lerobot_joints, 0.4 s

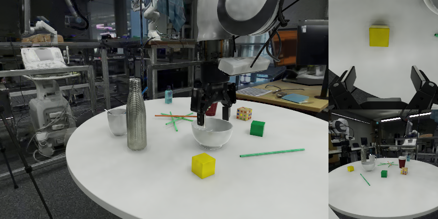R joints 8 8 16 -130 -2 135 25, 472 218 159, -5 -2 -100, 4 -100 2, 88. Camera 77 622 363, 81 -51 -29, -53 -85 0
{"j1.pos": 8.4, "j2.pos": 8.4, "j3.pos": 16.4, "j4.pos": -129.7, "j5.pos": -2.0, "j6.pos": 135.2, "j7.pos": 25.2, "grip.pos": 100}

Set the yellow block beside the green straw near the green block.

{"j1.pos": 9.4, "j2.pos": 18.5, "j3.pos": 15.0, "j4.pos": -128.6, "j5.pos": -7.4, "j6.pos": 146.6, "j7.pos": 31.2, "grip.pos": 100}
